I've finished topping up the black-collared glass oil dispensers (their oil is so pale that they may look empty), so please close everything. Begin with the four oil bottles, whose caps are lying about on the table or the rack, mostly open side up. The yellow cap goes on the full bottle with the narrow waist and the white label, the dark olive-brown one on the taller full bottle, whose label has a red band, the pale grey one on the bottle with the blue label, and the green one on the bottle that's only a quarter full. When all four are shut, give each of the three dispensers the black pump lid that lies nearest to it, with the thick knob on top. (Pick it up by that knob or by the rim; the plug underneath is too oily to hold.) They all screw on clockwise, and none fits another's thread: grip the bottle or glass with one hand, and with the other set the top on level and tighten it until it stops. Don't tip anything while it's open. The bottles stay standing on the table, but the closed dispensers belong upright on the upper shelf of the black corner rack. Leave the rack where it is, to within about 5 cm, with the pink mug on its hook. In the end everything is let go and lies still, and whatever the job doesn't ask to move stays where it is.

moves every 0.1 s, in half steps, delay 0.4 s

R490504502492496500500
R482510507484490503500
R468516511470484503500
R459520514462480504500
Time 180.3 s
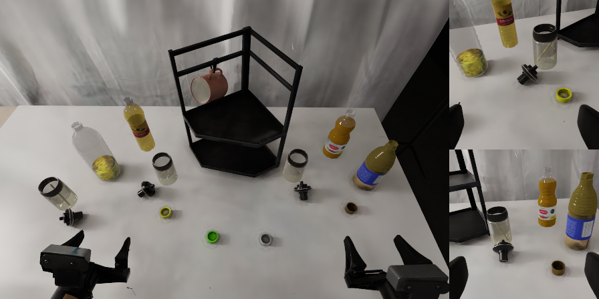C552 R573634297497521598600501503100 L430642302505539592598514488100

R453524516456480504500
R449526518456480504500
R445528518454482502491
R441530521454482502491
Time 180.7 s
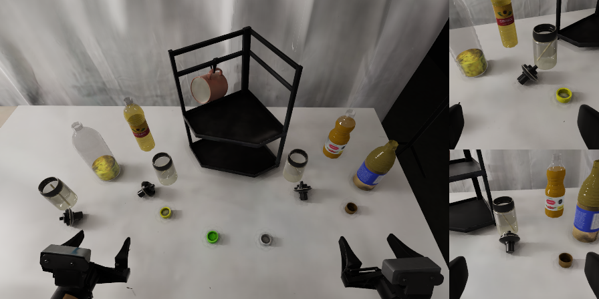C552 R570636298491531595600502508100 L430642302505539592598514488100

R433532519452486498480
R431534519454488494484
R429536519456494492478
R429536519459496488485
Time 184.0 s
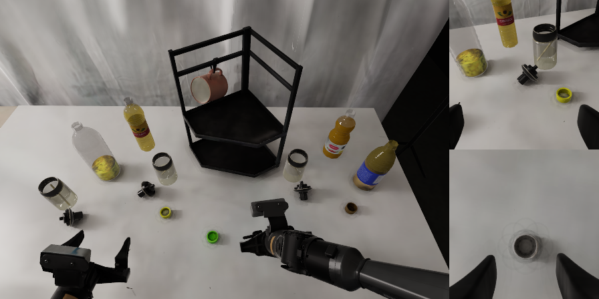C552 R525667307493591540599500517052 L430642302505539592598514488100

R498528510
R497538512
R497538514
R500528510
R504526508
R508524506
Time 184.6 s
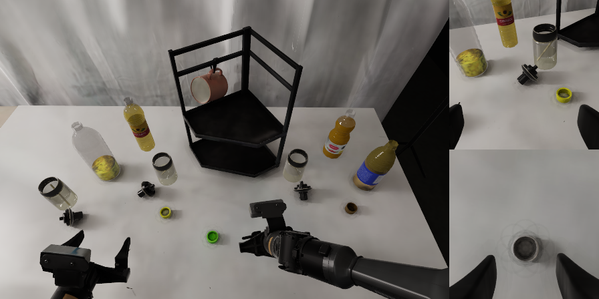C552 R525669308494591540599499517052 L430642302505539592598514488100

R508526504
R510524504
R510522504
R510520504
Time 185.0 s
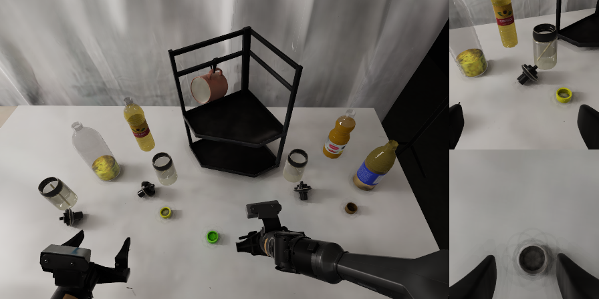C552 R523674310493591541598499518052 L430642302505539592598514488100

R508520504
R510516504
R510510502
R510506500
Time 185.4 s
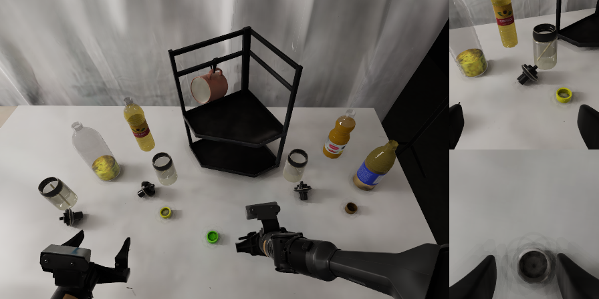C552 R523677311493591541598499518052 L430642302505539592598514488100

R512504499498502498495
R510504500498502498495
R510504500498502498492
R508504498498502498492
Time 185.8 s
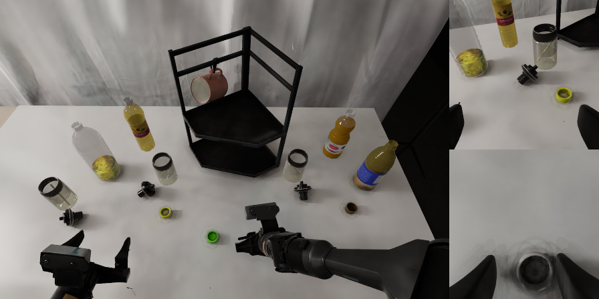C552 R523679311493591541598500518052 L430642302505539592598514488100

R508504498500500498492
R506502498500500498492
R504500500500500500492
R500498502500500500492
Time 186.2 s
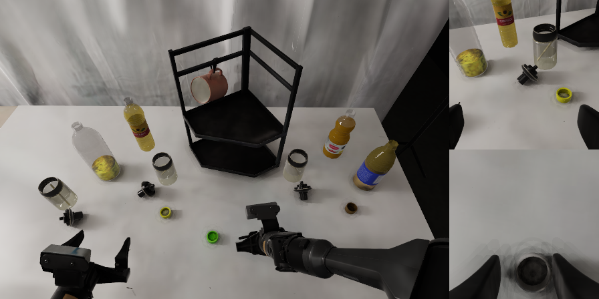C552 R523679311493591541599500517043 L430642302505539592598514488100

R500498502500500500492
R498498500500500500492
R498498500500500500492
R498498500500500500495
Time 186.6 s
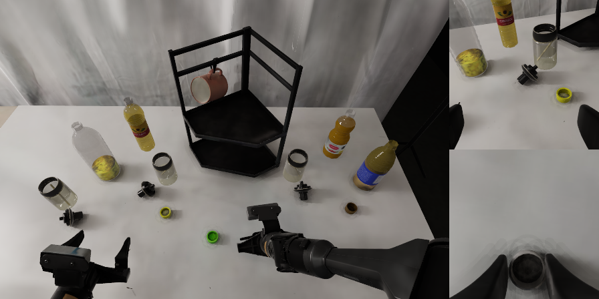C552 R524680311494591540599499517031 L430642302505539592598514488100

R498498500500500502495
R496498500500500502506
hold
hold
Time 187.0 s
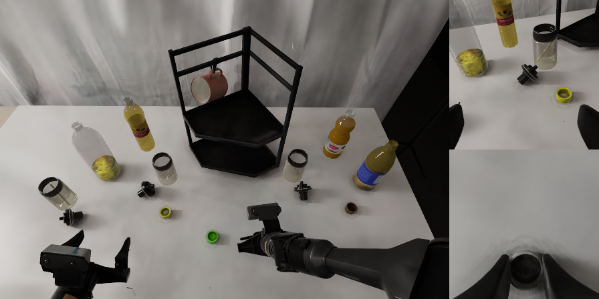C552 R524680311494591540599499517029 L430642302505539592598514488100

hold
R500488502 L508498502494500492500
R500478502502500500500 L516494503487502485500
R500460500 L530490505479502473500
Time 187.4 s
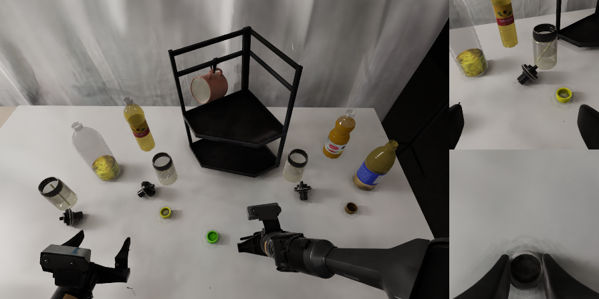C552 R524680311494592540599499517029 L430642302505539592598514488100

R500446500 L540482506474502463500
R502440498504500502500 L548480510470502459500
R502440496504500504500 L552482510468502457500
R498444498507500512500 L555482512466500457500
R496446502507498518500 L555482512466498457500
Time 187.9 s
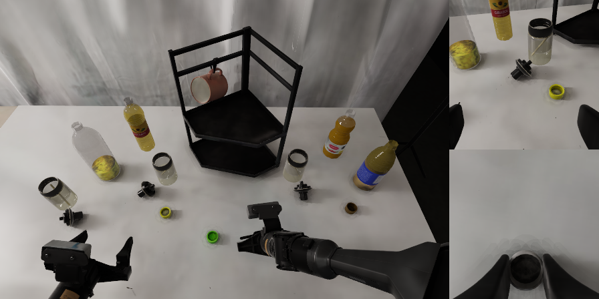C552 R524676311493591540599500517029 L432642302509546588599505487100

R494452506509498526500 L557482512464498458500
R496462510511498528500 L559482511464496458500
R494468510513498529500 L561480511464496458500
R490470510513498529500 L563480513464496458500
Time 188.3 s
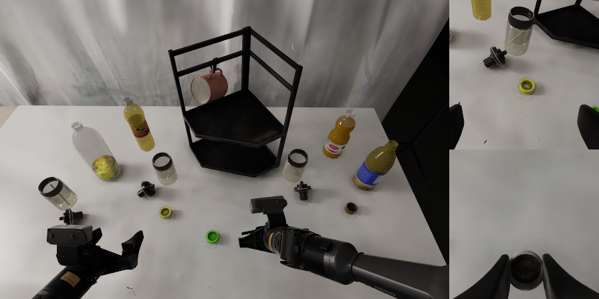C552 R524667310490590542599504516029 L440640303521558579597482487100

R490468510513498531500 L563480513462496460492
R490466510513500531500 L565480513462496460492
R490462510513500531500 L567480511460496460489
R490460508513500531500 L567480511460496462492
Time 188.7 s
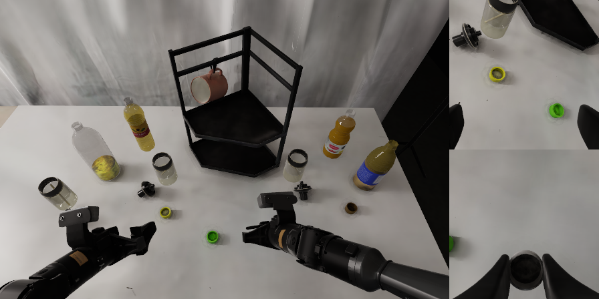C552 R523661312477585547597517517029 L449638304533567567591459495100

R490460508513498531500 L569478511460496462490
R492458508513498531500 L569478511460494462493
R492458506513498531500 L571478511460494462490
R492456506513498533500 L571476511460494462493
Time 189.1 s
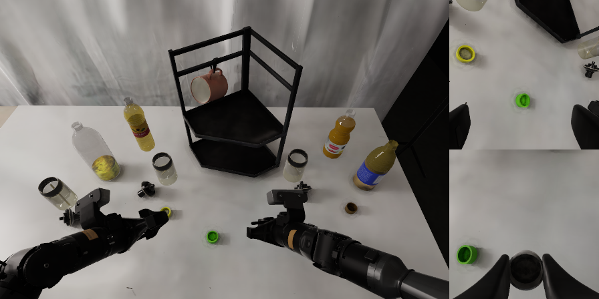C552 R522656314463577552593532518029 L459636306546571553581442508087

R492456506513498531500 L571474511460496464489
R492456506513498531500 L571474511458496464492
R492456504513498531500 L573474511458496464489
R492454502513498533500 L573474511458496464493
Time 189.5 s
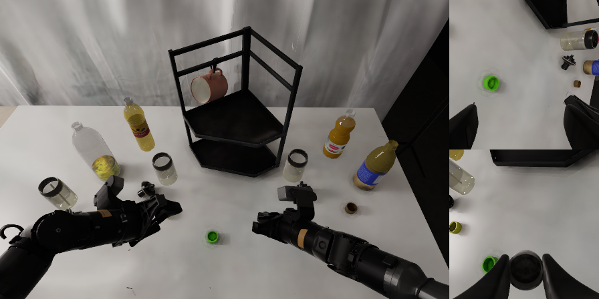C552 R521650315451566557586546521029 L469633307558571540568431525074

R494452502513498533500 L573472511458496464493
R494452502513498533500 L571472511458496464500
R496450502513498533500 L571470511456498464500
R496450502513498533500 L571470511456498464500
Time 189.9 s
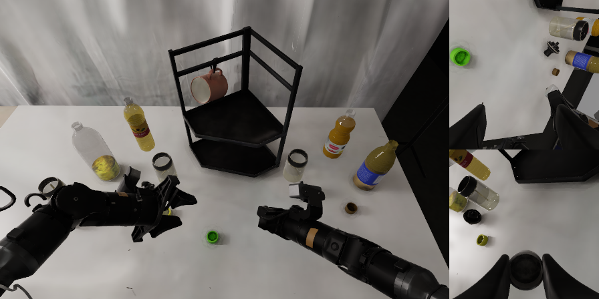C552 R520644317441553561578558524029 L480630309570567526554427543060

R498448502511498534500 L571468511456498464500
R498448502511496534500 L568466509456498464500
R500452500511496534500 L566466509458498466500
R498458498509496530500 L562468507461500468500
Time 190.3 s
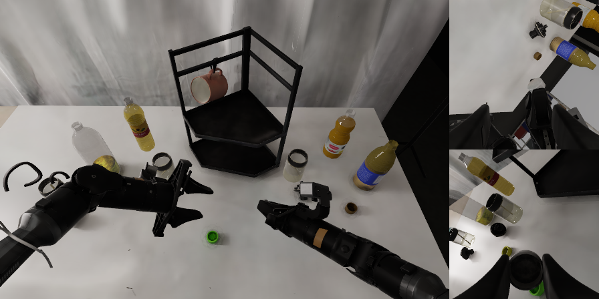C552 R519637318433539564567569529029 L490627312580558515539431561055

R498470496507496524500 L550474506469500475500
R498478496505496518500 L542480502477502481500
R500484498503496514500 L538484500483502485500
R500488498501498512500 L536486498487502487500
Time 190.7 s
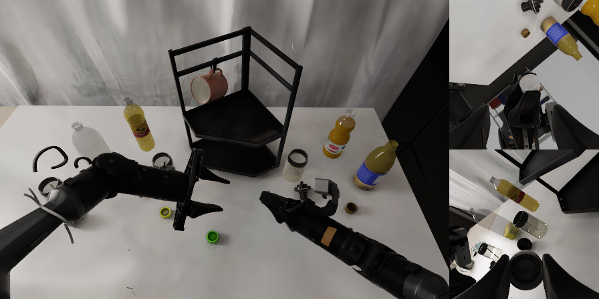C552 R519629319428521566554577534029 L500623314589546506526441576055

R498490498500498510500 L532488499489502488500
R498492496500496510500 L528488501490502490500
R498492498500496510500 L526490503490500490500
R500492498500498510500 L526490503490500490500
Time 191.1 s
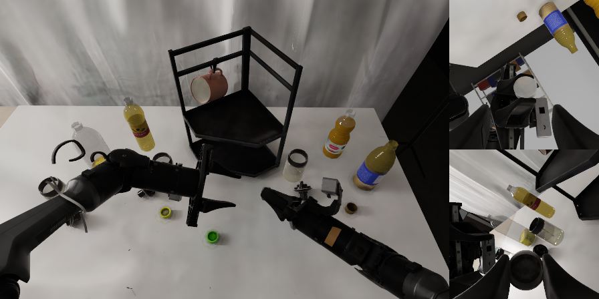C552 R519625319425512565546581537029 L507621315592538501520448583055

R498494496500498508500 L524490501492500490500
R498498496500498506500 L518490501494500494500
L512490501496500494500
L510492502
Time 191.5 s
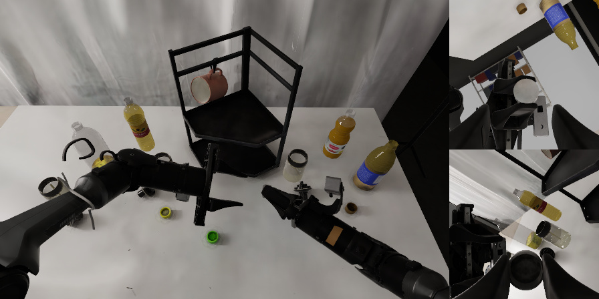C552 R519623319425508565542582538029 L510620315594535500519451585055

L508494502
L508494502
L508494500
L506494500
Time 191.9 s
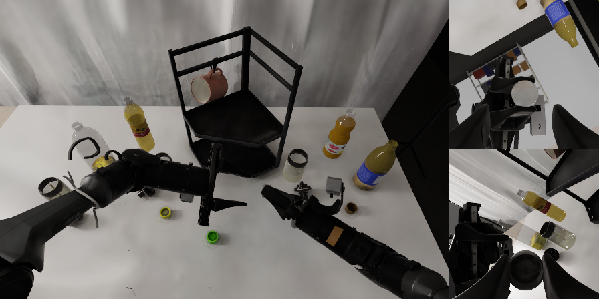C552 R518622319424506565540583539029 L512620315594533499518453586055

L504494500
hold
hold
hold
